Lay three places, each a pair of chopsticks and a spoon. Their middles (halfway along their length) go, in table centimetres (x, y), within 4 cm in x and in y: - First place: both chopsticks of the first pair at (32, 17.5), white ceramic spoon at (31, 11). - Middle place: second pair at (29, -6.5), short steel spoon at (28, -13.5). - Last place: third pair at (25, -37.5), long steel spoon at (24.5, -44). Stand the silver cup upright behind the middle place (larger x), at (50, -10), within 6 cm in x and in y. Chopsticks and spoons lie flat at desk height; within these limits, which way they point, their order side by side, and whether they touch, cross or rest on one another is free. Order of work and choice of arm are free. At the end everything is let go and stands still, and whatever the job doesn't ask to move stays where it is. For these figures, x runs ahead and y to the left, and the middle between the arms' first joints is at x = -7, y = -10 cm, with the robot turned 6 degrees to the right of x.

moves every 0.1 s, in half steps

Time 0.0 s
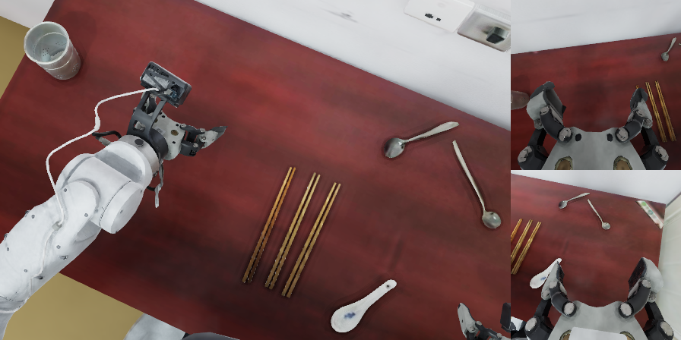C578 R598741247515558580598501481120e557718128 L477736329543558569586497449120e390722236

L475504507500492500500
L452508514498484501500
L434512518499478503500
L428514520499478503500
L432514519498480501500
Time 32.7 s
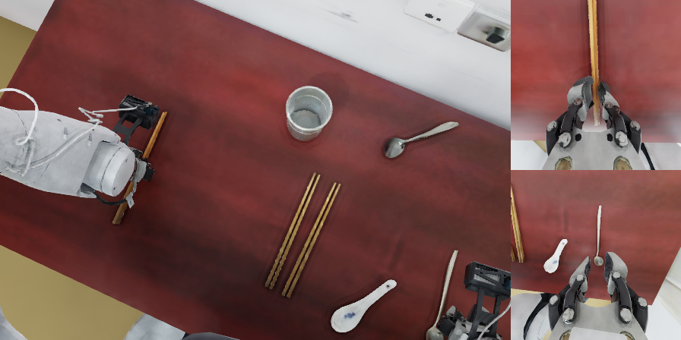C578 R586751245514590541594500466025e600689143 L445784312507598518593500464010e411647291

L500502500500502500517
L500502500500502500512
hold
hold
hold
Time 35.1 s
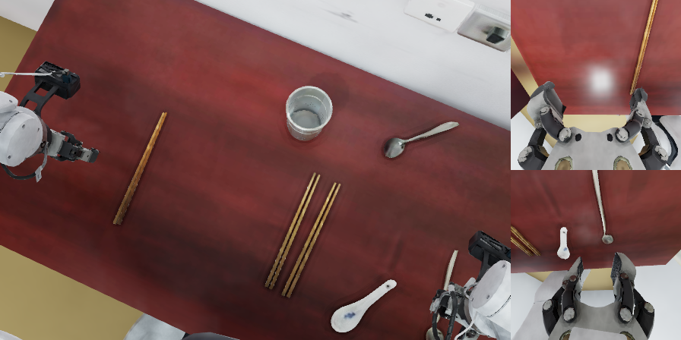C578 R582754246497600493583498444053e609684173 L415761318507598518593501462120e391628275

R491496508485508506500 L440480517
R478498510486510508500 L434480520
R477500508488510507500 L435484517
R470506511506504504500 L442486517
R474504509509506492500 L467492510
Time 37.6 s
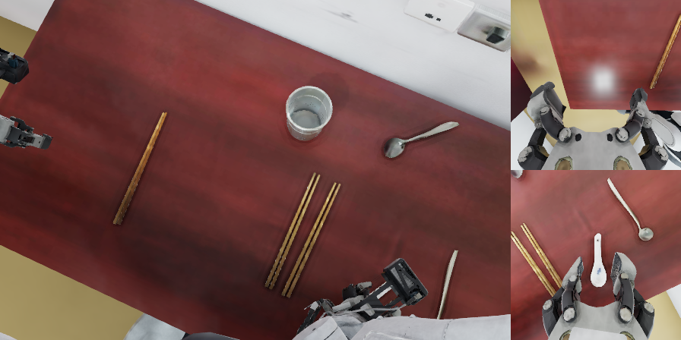C578 R555762252549581532554501416053e582656233 L395756323507598518593500463120e386626269

Re490492507
Re493490503
hold
hold
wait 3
R500526500
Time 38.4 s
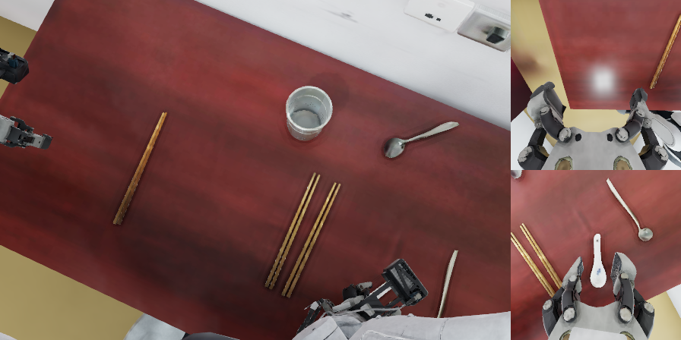C578 R555763252549581532554501416053e580656234 L395756323507598518593500463120e386626269

R500554500
R498568494
R499568494e466538523
R498550494e464518522
R499528498
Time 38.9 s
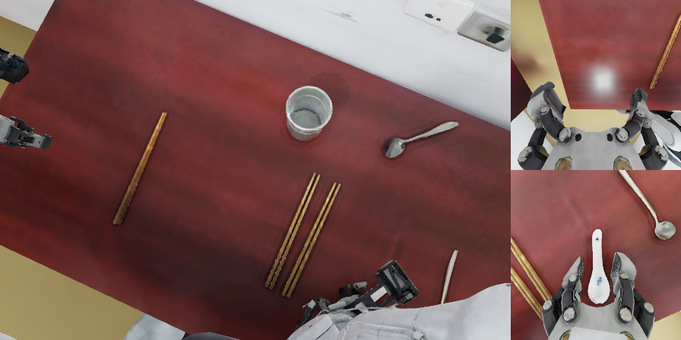C578 R555776252550581532554501416053e574664238 L395756323507598518593500463120e386626269

R499518498
R499514498
R497508499499500503460e486494508
R497504499499500503460e485492506
R501498502500498500460
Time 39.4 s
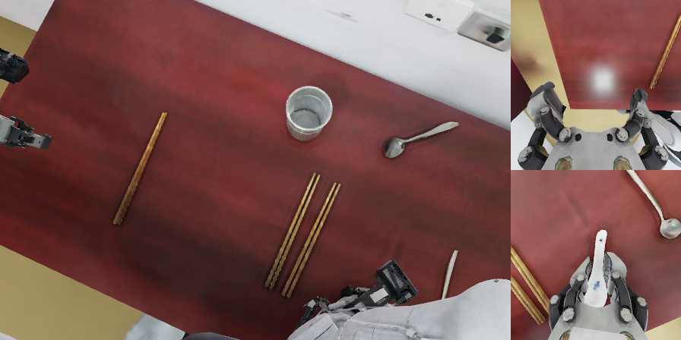C578 R555778252549581532553501416022e572665240 L395756323507598518593500463120e386626269

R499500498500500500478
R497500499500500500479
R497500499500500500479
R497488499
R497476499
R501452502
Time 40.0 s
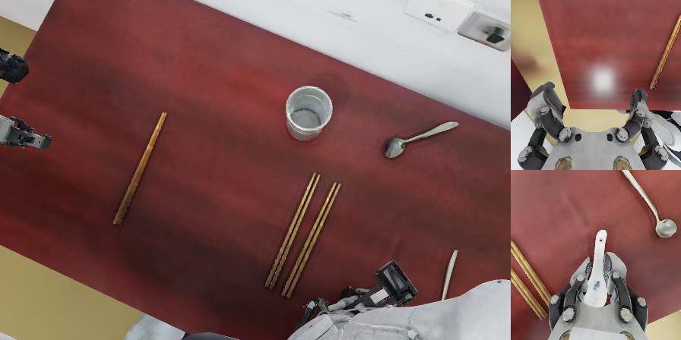C578 R555775251549581531554500416017e572662239 L395756323507598518593500463120e386626269

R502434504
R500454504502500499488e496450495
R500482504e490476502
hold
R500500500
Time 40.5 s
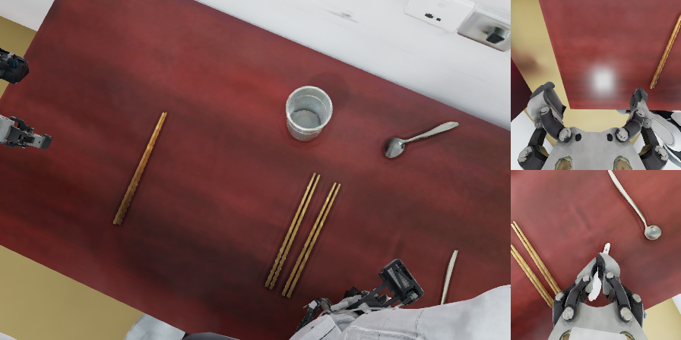C578 R555768252549581532554501416000e572655238 L395756323507598518593500463120e386626269

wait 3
R497494497500506500540
R493488494500514500540
R489482494501520502540
R486480493501524502523e475480509
R486480493502526499511e465476511
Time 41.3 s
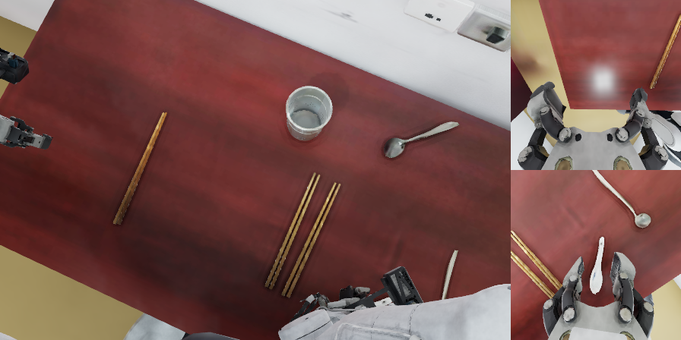C578 R553764249554582522538500408051e570653239 L395756323507598518593500463120e386626269

R486480497502524499500
R488488497502522499500
R488492498502518499500e476488506
R492498497501508502500e473482507
R498498505
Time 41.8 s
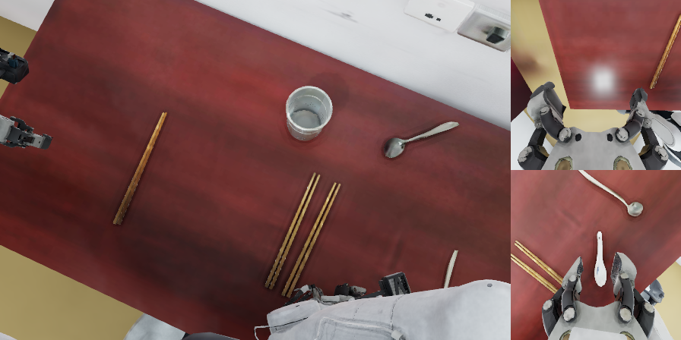C578 R551762248556581515525501403053e565650241 L395756323507598518593500463120e386626269

R503498501
hold
hold
R490514502
R480528504
R469542505
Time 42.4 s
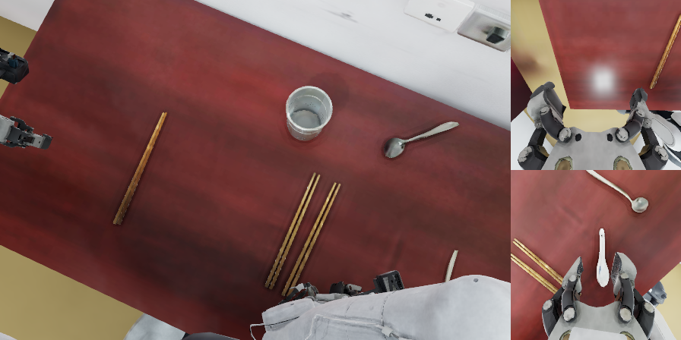C578 R548766249556581515525501403053e562653242 L395756323507598518593500463120e386626269

R466552506
R475544507
R483530507
R490516513
R492508517
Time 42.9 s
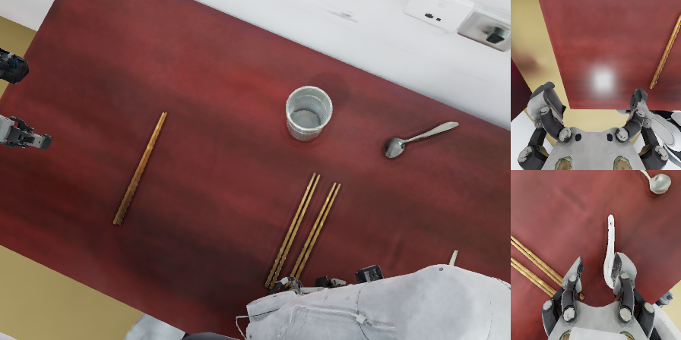C578 R544773252556581515525501403053e557661245 L395756323507598518593500463120e386626269

R492502521
R491502524
R491502524
R492500521
R504484509
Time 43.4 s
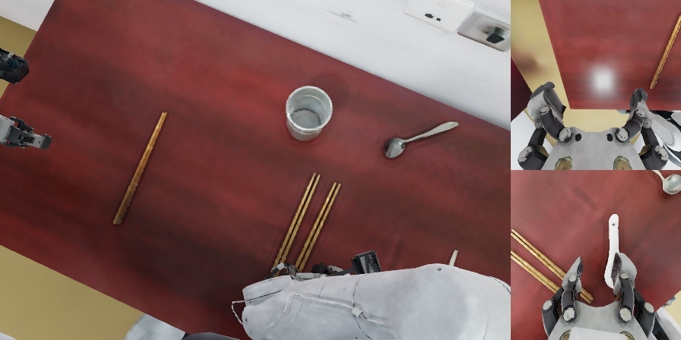C578 R542773257556581515525501403053e557660245 L395756323507598518593500463120e386626269

R514470498
R527468486
R528476479
R526484480
R521486484
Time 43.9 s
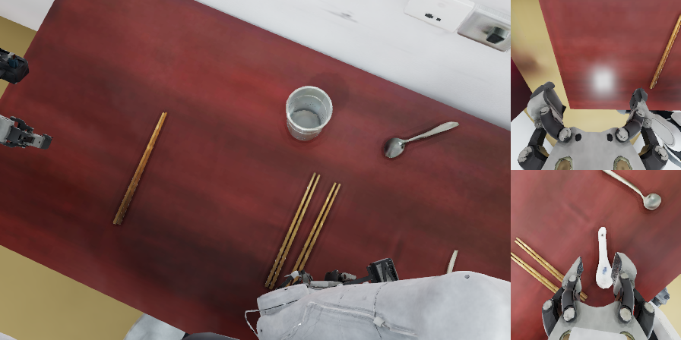C578 R548767253556581515525501403053e561654243 L395756323507598518593500463120e386626269

R517490488
R513494490
R511496491e497486499
R512496493e495486498
R513496494
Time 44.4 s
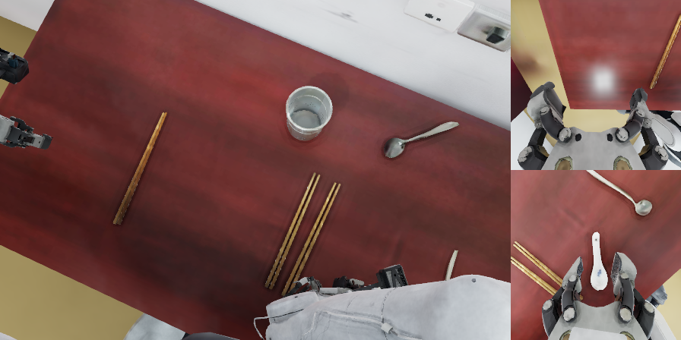C578 R551766251556581515525501403053e562651242 L395756323507598518593500463120e386626269

R510496493
R508496494
R508498494
R505498496
hold
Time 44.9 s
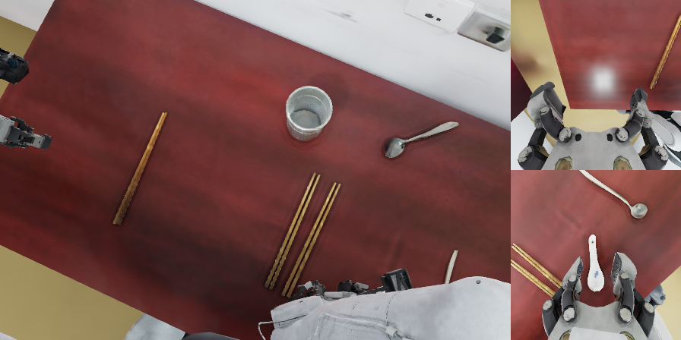C578 R553765249556581515525501403053e563651242 L395756323507598518593500463120e386626269

hold
hold
R495520509499496498500
R487538516499490498500
R488552507498492501500
R495556498
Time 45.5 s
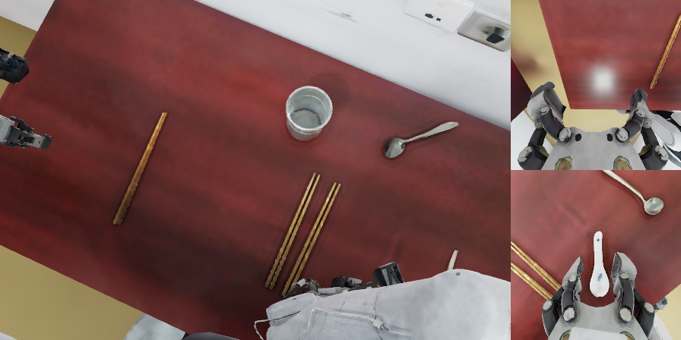C578 R551772252556581518529501404053e560656244 L395756323507598518593500463120e386626269

R498542496
R498528496
R499518498
R499514498
R497508499500500500460
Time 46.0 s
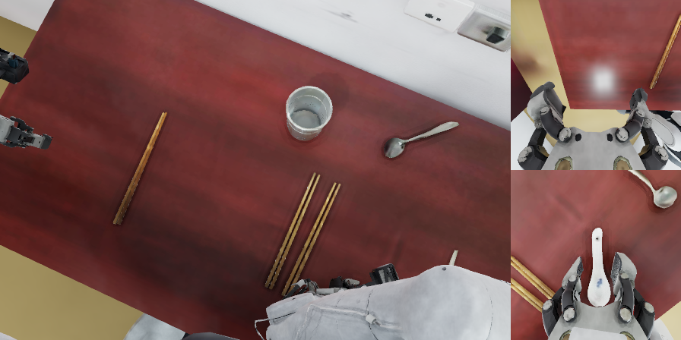C578 R551778251556581517529501404047e559661245 L395756323507598518593500463120e386626269

R497504499500500500460
R499502498500498500460
R499502498500498500478
R499502498499500498479
R499502498497500499479
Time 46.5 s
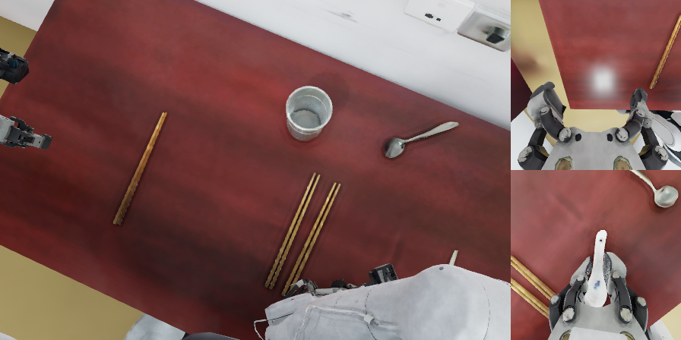C578 R551778252556581517529500404021e559661245 L395756323507598518593500463120e386626269

R499502498498500501479
R499490498
R499478498
R501452502
R502432504
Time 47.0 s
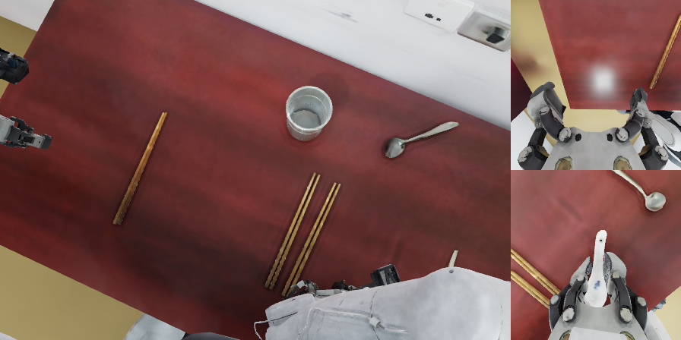C578 R551772251556581516529499404021e560657244 L395756323507598518593500463120e386626269

R501452506
R501482506
hold
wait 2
R482488514502492499490
R464478527500482500490
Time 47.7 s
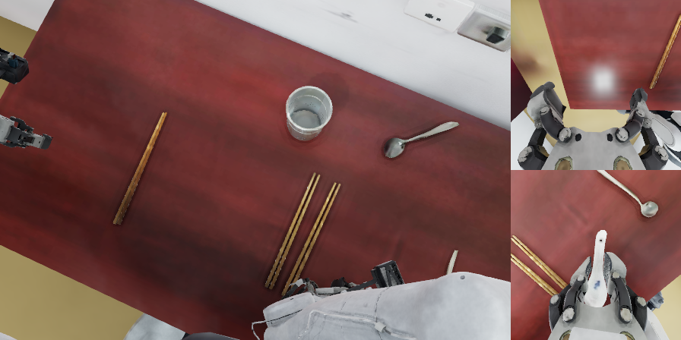C578 R549766253555581519533500405021e559652243 L395756323507598518593500463120e386626269

R447480538500474500490
R441484545503472501490
R445490539503474501490
R445492539500474500490
R441494541500472500490
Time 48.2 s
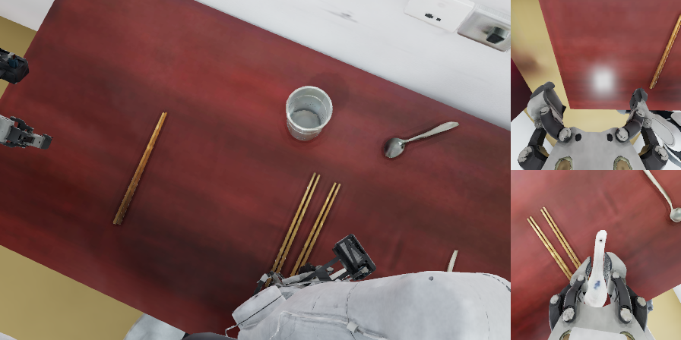C578 R534763262549581531554499416021e552650244 L395756323507598518593500463120e386626269

R446494541503476501490e491512504
R447496538501476502490e498520505
R441500539499474503490
R445500535501476502490
R443500535500476500490e493524505
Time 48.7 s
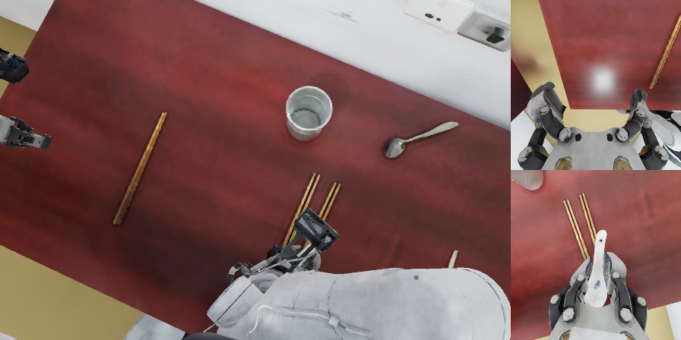C578 R520762272541581542572500431021e548652245 L395756323507598518593500463120e386626269

R440502537500472500490e502532506
R444504533501478502490
R446504532499478503490
R439502540499472503490e500530504
R446502536500476500490e504534505
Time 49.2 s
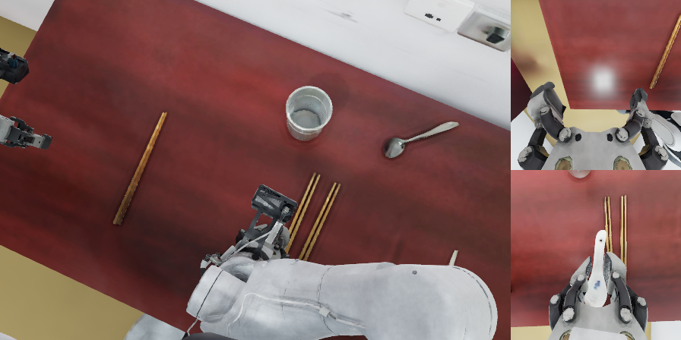C578 R506762282530581551587500450021e547658246 L395756323507598518593500463120e386626269

R445508530499480503490
R439508535499474503490
R444504533500476500490
R447504534500476500490
R440508537500472500490
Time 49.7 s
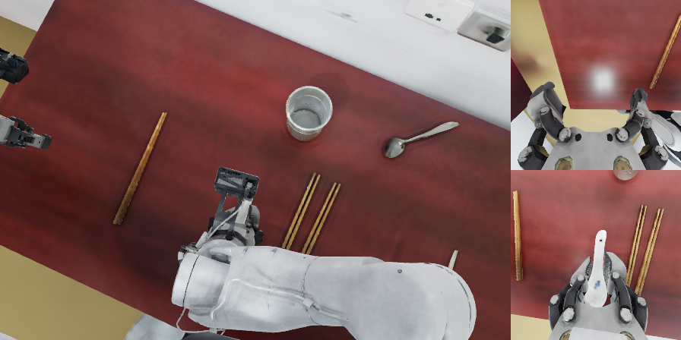C578 R491763290517581556596500471021e543661247 L395756323507598518593500463120e386626269

R448506536500476500490
R450508535500478500490
R445510539500474500490
R448510536500476500490
R451512537502476499490e476520500
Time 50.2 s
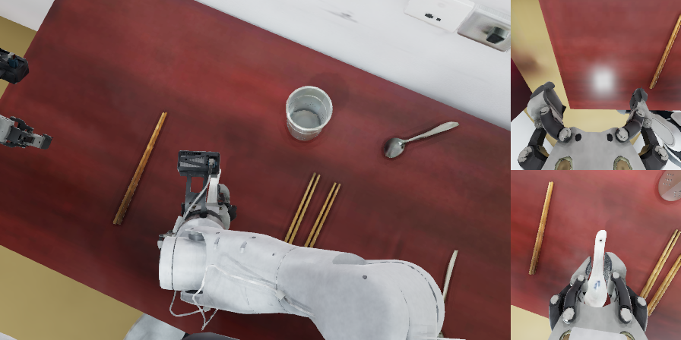C578 R477765299503581558600500494021e535662247 L395756323507598518593500463120e386626269

R446514541502474499490e478528499
R448518531500478500490
R450522530500478500490
R455526528500480500490
R461526521499484503490
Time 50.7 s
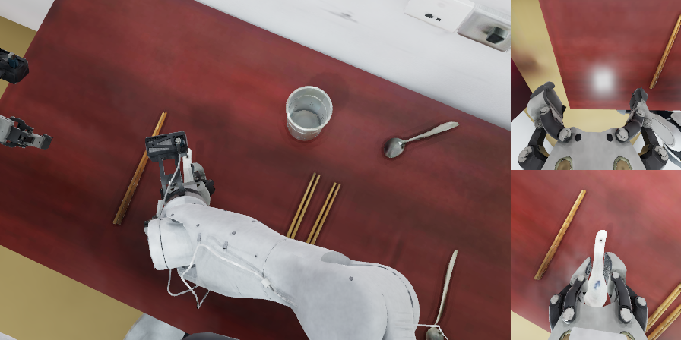C578 R466770307492581558599499515021e531671247 L395756323507598518593500463120e386626269

R465522515497488503490
R478514510498492501490
R485516505
R487520501498496501490
R490520498
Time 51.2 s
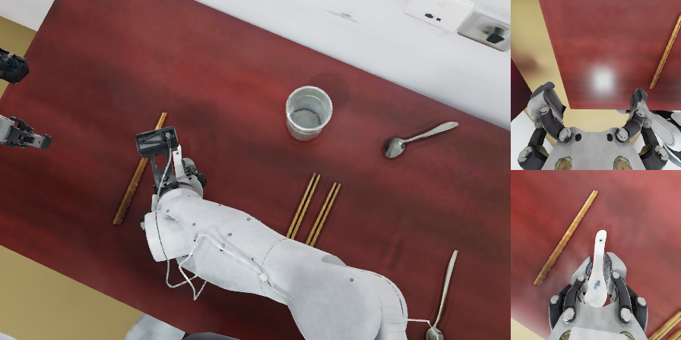C578 R462774310488581557598500521021e530679246 L395756323507598518593500463120e386626269

R493516499
R491514500
R491512500501498502490
R493512499
R496514500e506526493
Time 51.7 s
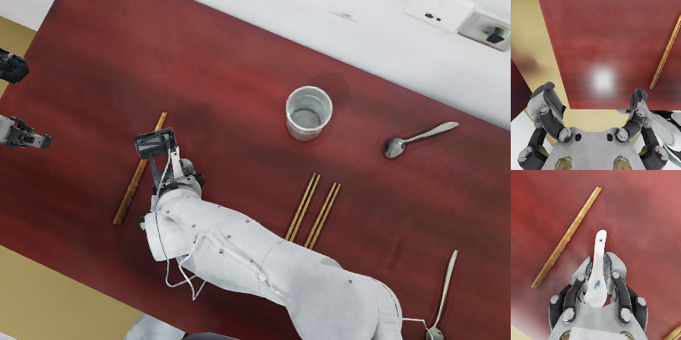C578 R461777310487581557598500522021e530683245 L395756323507598518593500463120e386626269

R497512499499498498490e507528495
R496508495496500502521
R497502499498500501521
R500502500500500500517
hold
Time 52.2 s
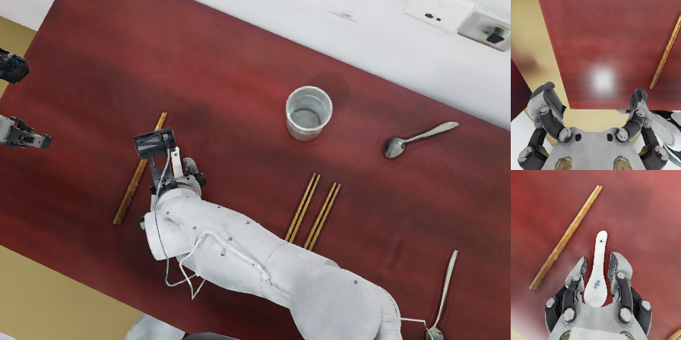C578 R460778310487581557597500522041e531685244 L395756323507598518593500463120e386626269

hold
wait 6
R500474500
R500450500
R525430491496508500486
R550426479490518498486e566462511
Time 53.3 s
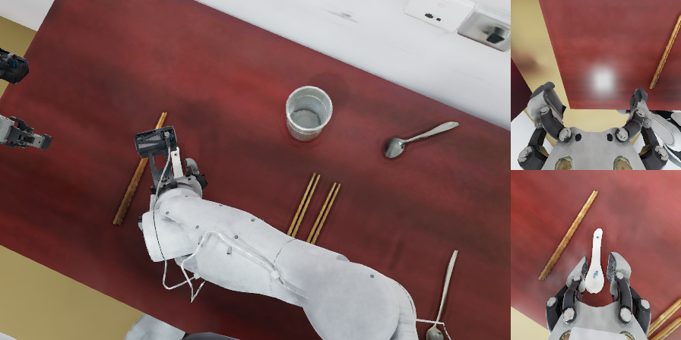C578 R464769308491583555598499518032e536680246 L395756323507598518593500463120e386626269

R561442476488520498491e568476506
R555462472488520503500
R553476472489518500500
R554480474489518500500
R560482472489520500500
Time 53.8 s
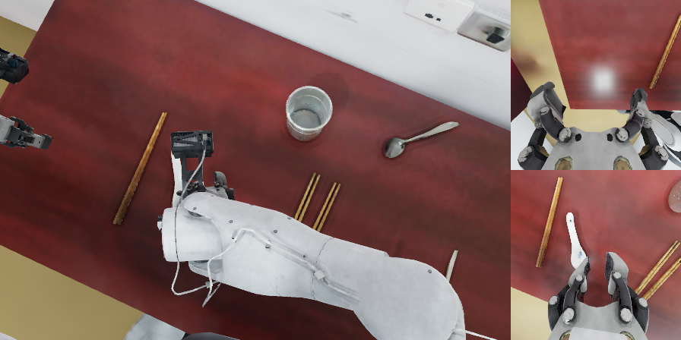C578 R478762301499589546600501499027e548673246 L395756323507598518593500463120e386626269

R563484479492520497500
R565488478490520498500
R568490475488520498500
R564490477491520500500
R561494476491520500500
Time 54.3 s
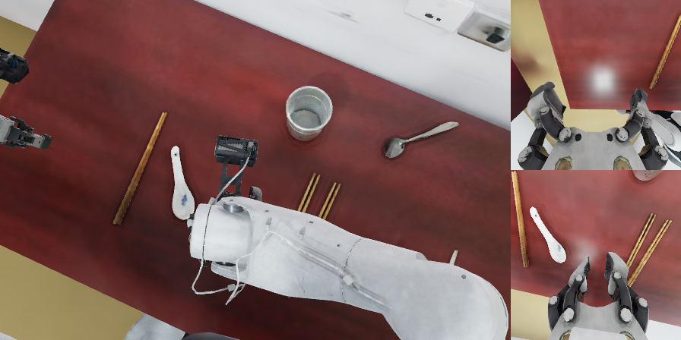C578 R494760295508593536598499481027e556663245 L395756323507598518593500463120e386626269

R566498471487520501500
R563498475490520502500
R560500476490520502500e534474488
R551502476490516502500e523472488
R547502484494514501500
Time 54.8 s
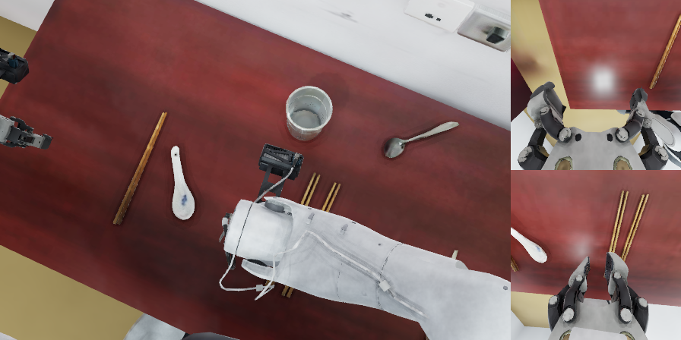C578 R509761288511596525594499465027e564658243 L395756323507598518593500463120e386626269

R537502486494512502500
R526500489496508502500e500472496
R518504492496506502500e488464498
R520504496499504498500
R517506495497506499500
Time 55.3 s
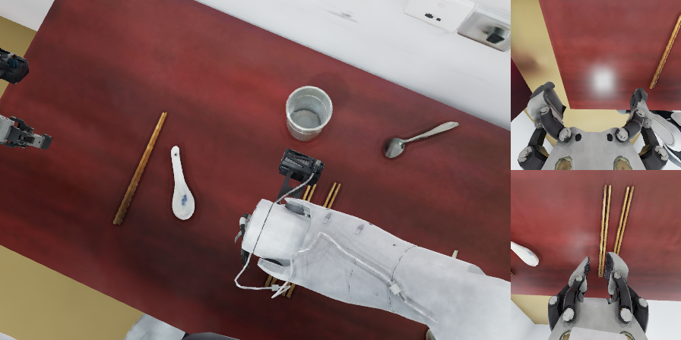C578 R515762286511597521591498459027e565653241 L395756323507598518593500463120e386626269

R511504495e485474500
R511504495498504501500e477466501
R514500498
R512502497498502501500
R509504496498504501500e480478500
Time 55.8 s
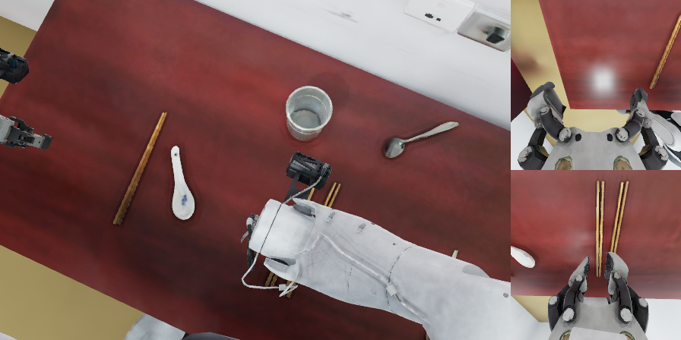C578 R517764284511598519590499456027e563650241 L395756323507598518593500463120e386626269

R508502499e472472501
R505498502
hold
hold
hold
R500514500
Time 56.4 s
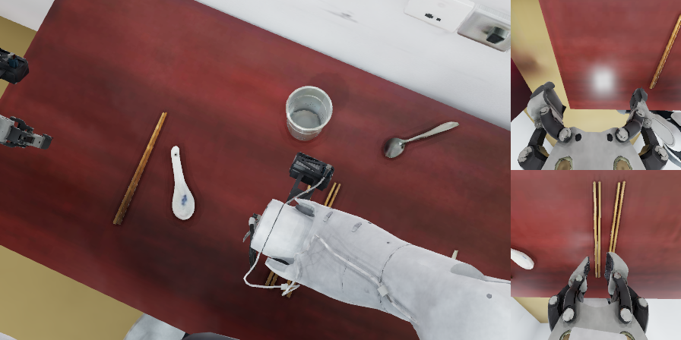C578 R518764285512597519589498455027e559648242 L395756323507598518593500463120e386626269

R500532500
R502554499
R501566497
R500560496
R498548496
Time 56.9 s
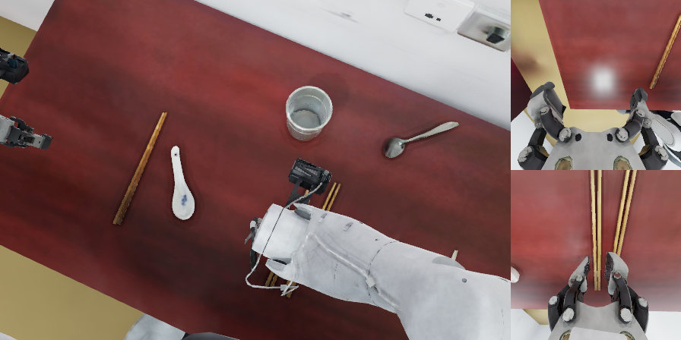C578 R518777285512597519589498455027e557656244 L395756323507598518593500463120e386626269

R497530499
R499518498
R500510500
R500508500
R498508501
